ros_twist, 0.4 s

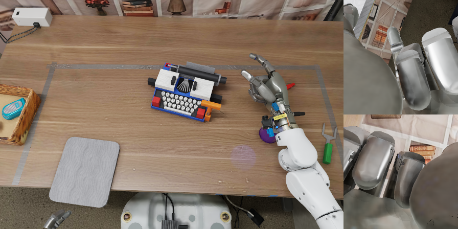R 624 -195 180, 45 89 7, -84 39 38, 95, tips -78 -111 229, -76 -226 228, -30 -138 134, -6 -138 134, 8 -149 123. L 230 330 5, 78 -62 0, 1 0 -100, 39, tips -67 141 222, -68 193 223, -35 150 122, -17 156 123, 5 158 114. Camera 182 13 778, 44 1 -90, 1 -100 -1

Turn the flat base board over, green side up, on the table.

right_twist: {linear: {x: 0.000, y: 0.000, z: 0.000}, angular: {x: 0.00, y: 0.00, z: 0.00}}
right_gripper: {position: 0.095}
right_thumb: {thumb_x: 0.000, thumb_y: 0.000, thumb_z: 0.000}
right_index: {index_x: 0.000, index_y: 0.000, index_z: 0.000}
right_middle: {middle_x: 0.000, middle_y: 0.000, middle_z: 0.000}
right_ring: {ring_x: 0.000, ring_y: 0.000, ring_z: 0.000}
right_little: {little_x: 0.000, little_y: 0.000, little_z: 0.000}
left_twist: {linear: {x: 0.055, y: -0.036, z: 0.003}, angular: {x: -0.02, y: 0.00, z: 0.00}}
left_gripper: {position: 0.040}
left_thumb: {thumb_x: 0.000, thumb_y: 0.000, thumb_z: 0.000}
left_index: {index_x: 0.000, index_y: 0.000, index_z: 0.000}
left_middle: {middle_x: 0.000, middle_y: 0.000, middle_z: 0.000}
left_ring: {ring_x: 0.000, ring_y: 0.000, ring_z: 0.000}
left_little: {little_x: 0.000, little_y: 0.000, little_z: 0.000}
